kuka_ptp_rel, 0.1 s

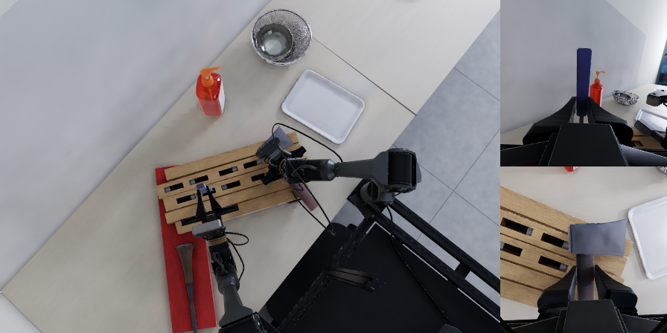R joints 45 92 -57 -20 50 57, 294 -163 116, 30 -13 -95, -19 -98 7, 32. L joints -26 99 -37 6 -67 -2, 392 65 249, 82 -56 12, -56 -83 -1, 20. Camera 201 88 1340, 13 -15 -98, -76 -65 0

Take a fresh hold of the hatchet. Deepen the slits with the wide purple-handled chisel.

R: PTP_REL {A1 0.02, A2 0.16, A3 0.35, A4 -0.18, A5 -0.46, A6 0.28}
R: GRIP(0.0)
L: GRIP(0.0)
